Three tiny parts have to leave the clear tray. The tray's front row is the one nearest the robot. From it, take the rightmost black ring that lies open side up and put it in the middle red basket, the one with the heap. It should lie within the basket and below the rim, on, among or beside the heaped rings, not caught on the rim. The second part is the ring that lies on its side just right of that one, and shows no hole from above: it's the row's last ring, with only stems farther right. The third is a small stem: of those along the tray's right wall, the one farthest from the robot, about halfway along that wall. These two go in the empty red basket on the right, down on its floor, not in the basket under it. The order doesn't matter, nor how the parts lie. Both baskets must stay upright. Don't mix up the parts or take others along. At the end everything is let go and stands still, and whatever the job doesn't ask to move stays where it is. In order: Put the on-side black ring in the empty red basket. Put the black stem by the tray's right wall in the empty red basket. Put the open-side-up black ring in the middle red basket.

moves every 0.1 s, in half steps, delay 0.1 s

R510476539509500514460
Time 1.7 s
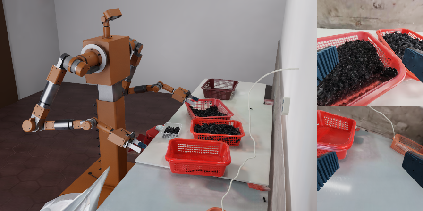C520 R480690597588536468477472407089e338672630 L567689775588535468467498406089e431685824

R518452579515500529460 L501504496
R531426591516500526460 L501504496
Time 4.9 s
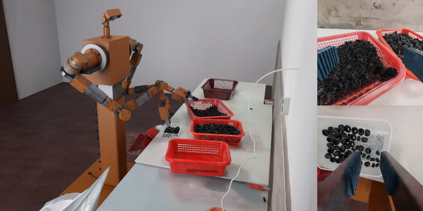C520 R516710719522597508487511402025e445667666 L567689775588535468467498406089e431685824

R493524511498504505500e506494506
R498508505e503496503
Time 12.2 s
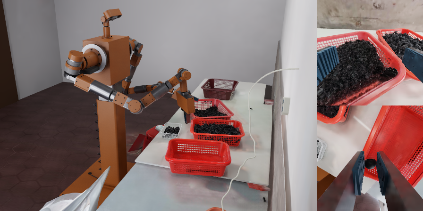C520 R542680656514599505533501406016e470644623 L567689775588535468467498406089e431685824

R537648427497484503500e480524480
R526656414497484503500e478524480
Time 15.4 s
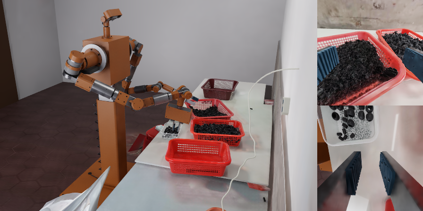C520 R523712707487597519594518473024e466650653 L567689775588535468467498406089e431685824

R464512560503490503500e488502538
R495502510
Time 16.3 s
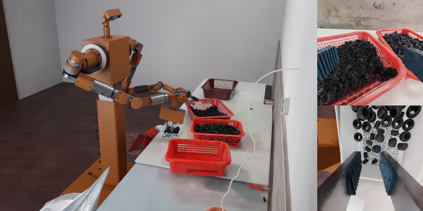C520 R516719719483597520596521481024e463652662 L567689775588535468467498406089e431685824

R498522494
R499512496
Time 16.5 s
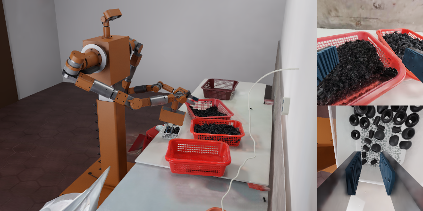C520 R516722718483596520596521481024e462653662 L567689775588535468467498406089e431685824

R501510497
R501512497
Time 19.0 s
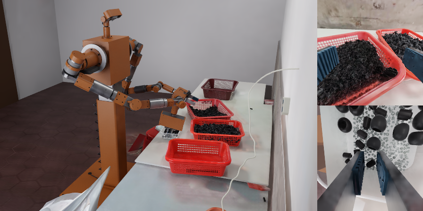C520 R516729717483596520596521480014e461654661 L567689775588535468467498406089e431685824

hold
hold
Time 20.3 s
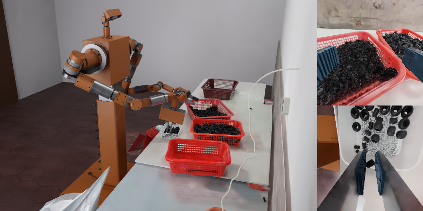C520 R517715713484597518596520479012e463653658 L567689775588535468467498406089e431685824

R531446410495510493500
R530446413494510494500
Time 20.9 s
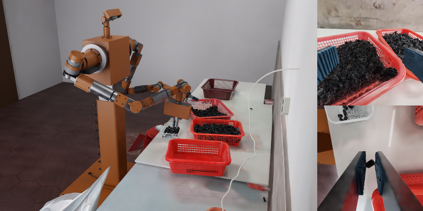C520 R526698685492599513594512469012e467650640 L567689775588535468467498406089e431685824

R530444413494510496500e512482468
R529444415496508495500
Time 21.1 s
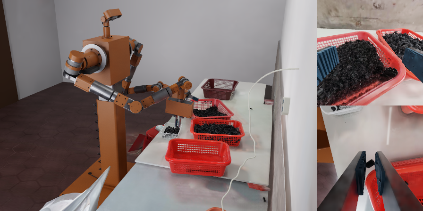C520 R529692676494599511593510465012e469648636 L567689775588535468467498406089e431685824

R530442413495508493500
R530442413495510493500
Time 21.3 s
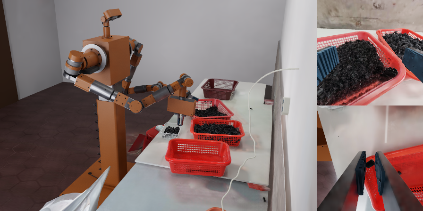C520 R532686667496599509592507462012e470646632 L567689775588535468467498406089e431685824

R529444411494510494500
R529444411494508494500e512470468
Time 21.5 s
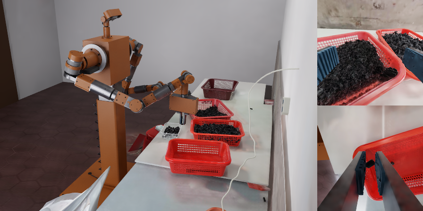C520 R535680658499600507591504458012e472643627 L567689775588535468467498406089e431685824

R518466449497506497500e507484489
R505490490
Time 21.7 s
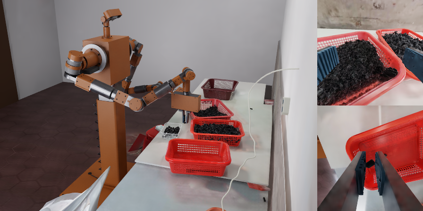C520 R538674649502600506590501456012e473640624 L567689775588535468467498406089e431685824

hold
hold
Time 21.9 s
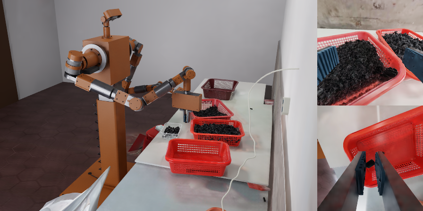C520 R538673648502600506589501455012e473639623 L567689775588535468467498406089e431685824

hold
R505514496e497506497
R520548480501502497500e488516491
R534592460501506496500e480528486
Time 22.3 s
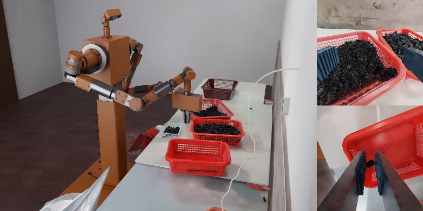C520 R540676648503600506589500455012e473640623 L567689775588535468467498406089e431685824

R538630440499510496500e474536480
R531654421497510497500e468538477
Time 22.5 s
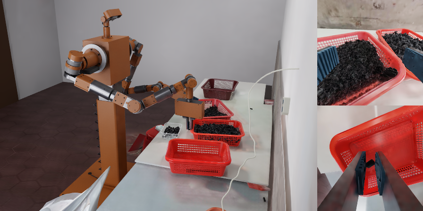C520 R544687644505600507588499453012e470643621 L567689775588535468467498406089e431685824

R517660411492508496500e467540478
R502648412490508497500e467536480
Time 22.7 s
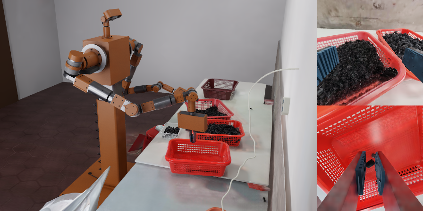C520 R548703635508600505587496450012e467647619 L567689775588535468467498406089e431685824

R492620426493506498500e473528484
R489574453e484518491
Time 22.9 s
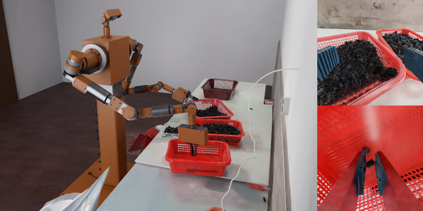C520 R548718626509600501585493448012e464650617 L567689775588535468467498406089e431685824

R494528483e493506498
R497506497
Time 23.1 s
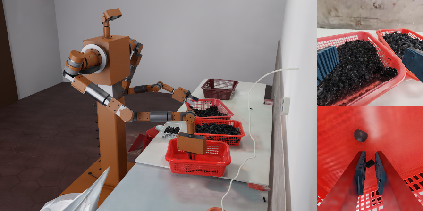C520 R546726621508600499585493447012e462652616 L567689775588535468467498406089e431685824

hold
hold
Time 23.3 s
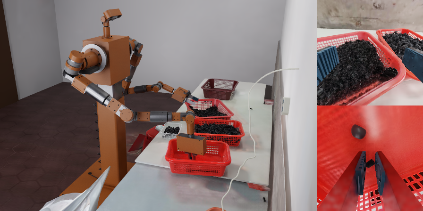C520 R546726620508600499585493447012e462652616 L567689775588535468467498406089e431685824

hold
hold
R501498502498500501540
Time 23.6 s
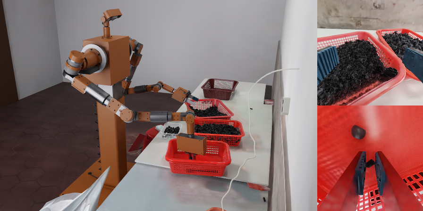C520 R546726620508600499585493447012e462652616 L567689775588535468467498406089e431685824

R500496500498500501540
R500466500500500500540
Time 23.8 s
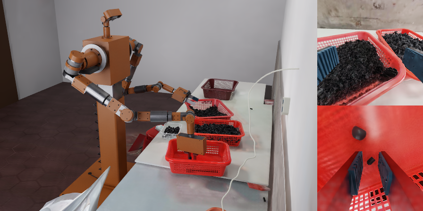C520 R546725621508600499585493447027e462652616 L567689775588535468467498406089e431685824

R500438500500500500540
R485418495499500498540
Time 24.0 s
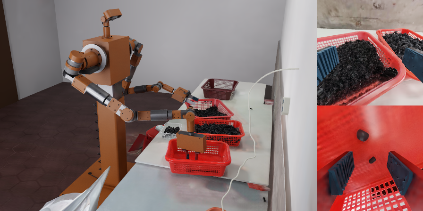C520 R546721622507600499585493448052e462652616 L567689775588535468467498406089e431685824

R463406486499500498530
R445410477499500498518
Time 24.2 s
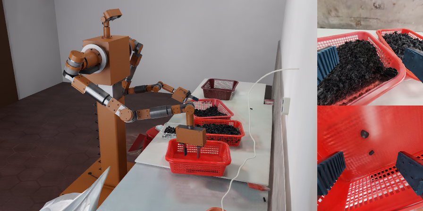C520 R544711621508600499585492448076e461652613 L567689775588535468467498406089e431685824

R435418474500502500506e468520471
R430420472e471516474
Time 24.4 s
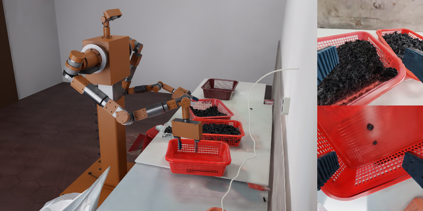C520 R537701619508600499585492448088e459653609 L567689775588535468467498406089e431685824

R432418476
R462454484
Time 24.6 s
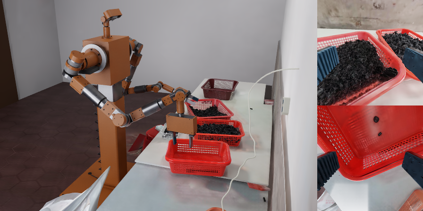C520 R530692616508600499585493448088e456654606 L567689775588535468467498406089e431685824

R494488494
hold
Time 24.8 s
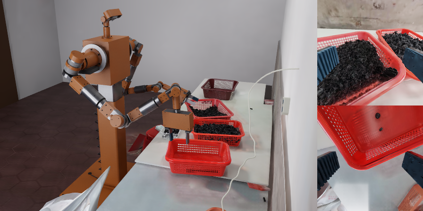C520 R527688614509600499585492447088e455655604 L567689775588535468467498406089e431685824

hold
hold
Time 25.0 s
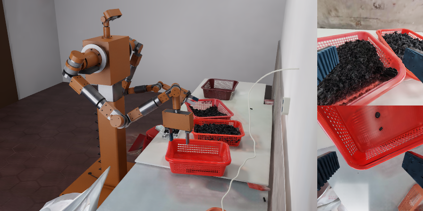C520 R527688614509600499584492447088e455655604 L567689775588535468467498406089e431685824

L478482480507494514460
L457464463514488527460
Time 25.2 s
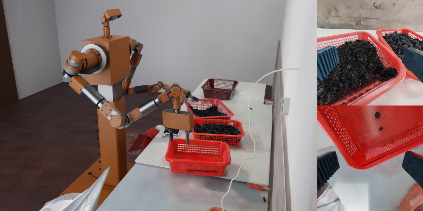C520 R527688614509600499584492447088e455655604 L566690775587539470468499405084e431685822

L451448448512488528460
L451450448513488529461
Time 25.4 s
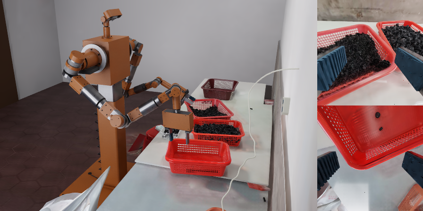C520 R527688614509600499584492447088e455655604 L560686772583550477472502404060e434687811

L451448448513488529473
L452448445513488529485
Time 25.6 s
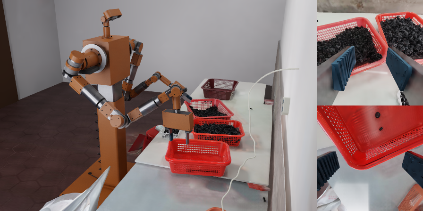C520 R527688614509600499584492447088e455655604 L555682767578561485477505403037e440686794

L452448445513488529495
L452448445513488529500e584456385
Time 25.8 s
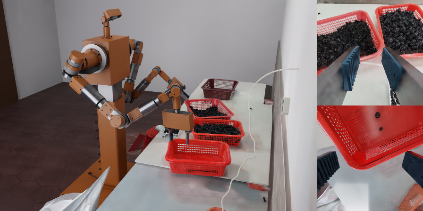C520 R527688614509600499584492447088e455655604 L549677762570571493482508402029e447683778

L474468465505494515500e557478447
L502484487
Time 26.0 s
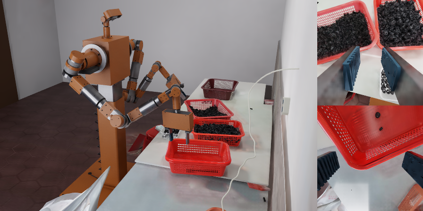C520 R527688614509600499584492447088e455655604 L544672756563577497483510402028e454679767

hold
hold
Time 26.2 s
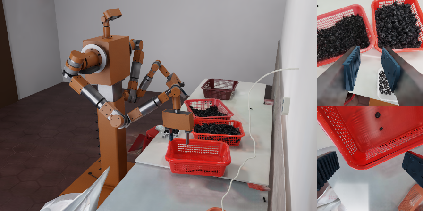C520 R527688614509600499584492447088e455655604 L545671755564577497483510402028e456679766

hold
L497504492e500500500
L492518473500500506500e501502504
L483538449500502513500e504502505
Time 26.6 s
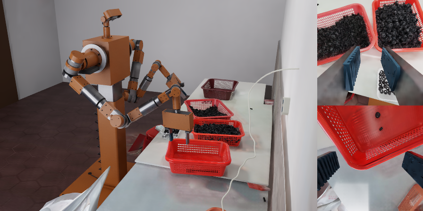C520 R527688614509600499584492447088e455655604 L544672754563578497484509402028e455679766

L472556427500502517500e503504509
L458574419504498522500e502506512
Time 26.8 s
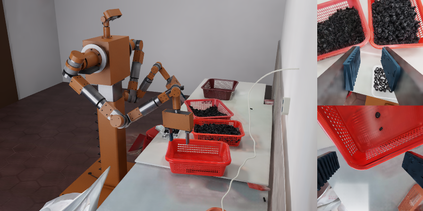C520 R527688614509600499584492447088e455655604 L542677748558581497484508402028e456679767

L447586424508496523500e505506513
L435594432511494524500e504508516
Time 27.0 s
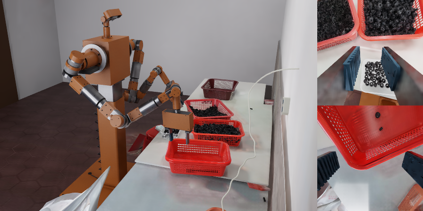C520 R527688614509600499584492447088e455655604 L537685739551586499484508402028e456680768

L428598447515492524500e503506514
L426596465518490521500e501506515
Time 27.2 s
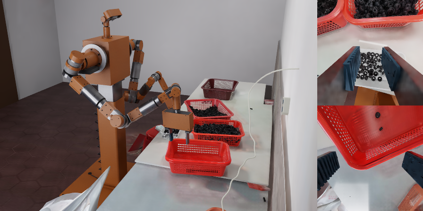C520 R527688614509600499584492447088e455655604 L530696732543590504486511402028e457680770

L430588483519490517500e501506515
L441574496517490513500e500506513
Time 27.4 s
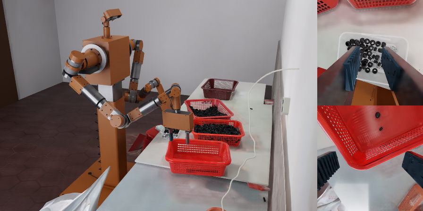C520 R527688614509600499584492447088e455655604 L522706728536593511489516402028e457681771

L454554502513492508500e502504510
L474532503508496505500e500502506
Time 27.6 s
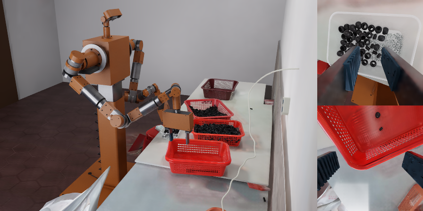C520 R527688614509600499584492447088e455655604 L516713728531593518492521403028e457682772

L490512502e501500502
hold
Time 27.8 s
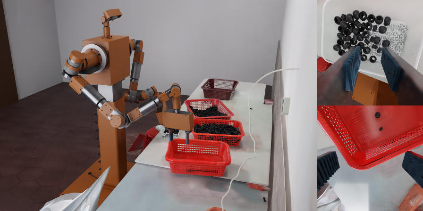C520 R527688614509600499584492447088e455655604 L514715728530593520492523403028e457682773

hold
hold
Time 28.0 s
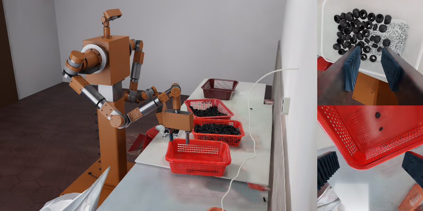C520 R527688614509600499584492447088e455655604 L513716728529593520492524403028e457682773

hold
L497516503500500500492
L493530505499500498492
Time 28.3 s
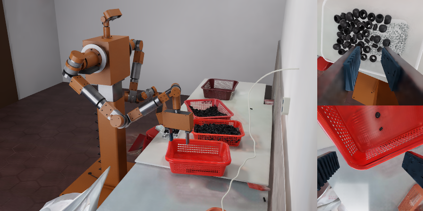C520 R527688614509600499584492447088e455655604 L513716728529593521492524403026e457682773

L491532505
L491528505
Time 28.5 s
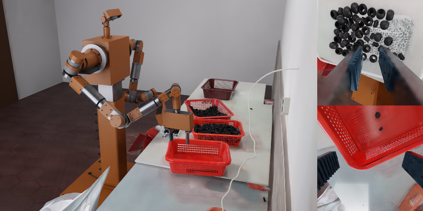C520 R527688614509600499584492447088e455655604 L513719729530593521493524403021e456683775

L495522504
L497512503
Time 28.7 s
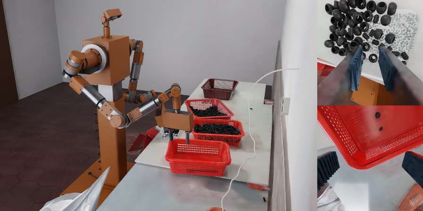C520 R527688614509600499584492447088e455655604 L512722729530593521493524403021e455683776

L496510501
L496512501
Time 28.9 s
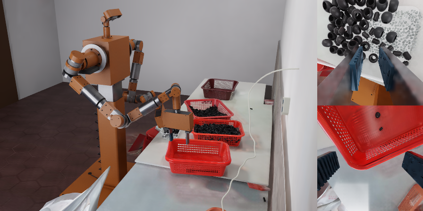C520 R527688614509600499584492447088e455655604 L512723729530593521493524403021e454683777

L497512503
L499510503
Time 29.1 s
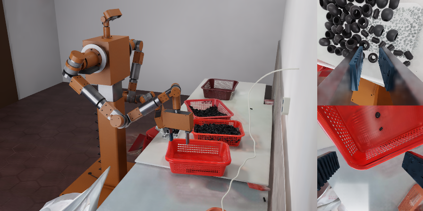C520 R527688614509600499584492447088e455655604 L511724730530593521493524403021e454684777

L498510501
L498510501
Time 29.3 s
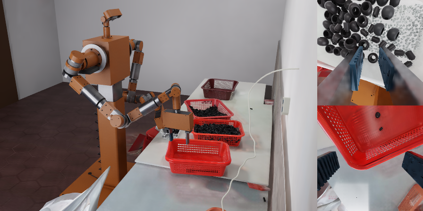C520 R527688614509600499584492447088e455655604 L511725730530593521493524403021e454684778

L498508501
L498504501e490498495
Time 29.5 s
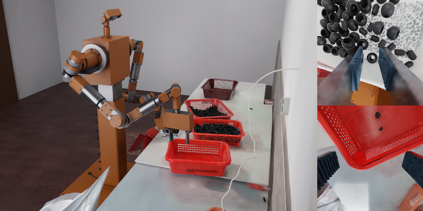C520 R527688614509600499584492447088e455655604 L511726730530593521492524403021e453684778

Le490498495
hold
